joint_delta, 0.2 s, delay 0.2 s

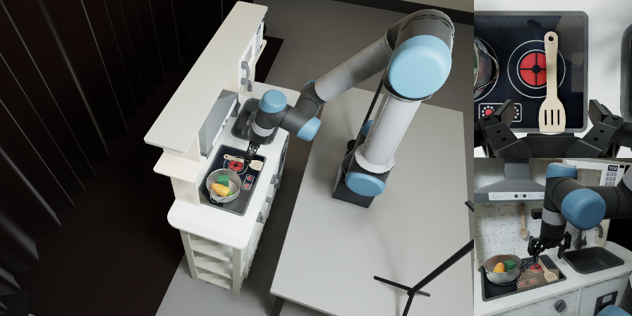R joints -184 -88 142 -156 -89 -5, 403 110 68, 22 0 -98, 2 -100 0, 84. Camera 180 884 1077, 20 -58 -79, -94 -34 1

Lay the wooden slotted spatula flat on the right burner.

R498445528496500498501
